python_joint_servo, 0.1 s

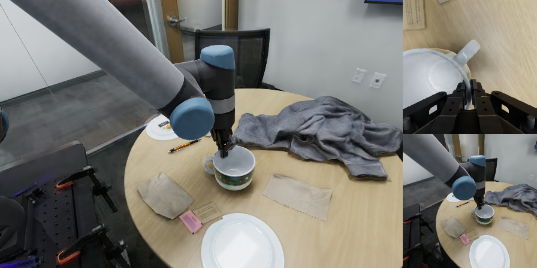R joints -196 -57 110 -145 -93 166, 579 -45 77, -1 -6 -100, 4 100 -6, 7. Camera 316 -423 524, 35 69 -63, 86 -51 -8
arm.servo_j([-3.426, -0.986, 1.928, -2.527, -1.632, 2.893])
arm.gripper.move(0.007)

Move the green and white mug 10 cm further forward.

arm.gripper.move(0.047)
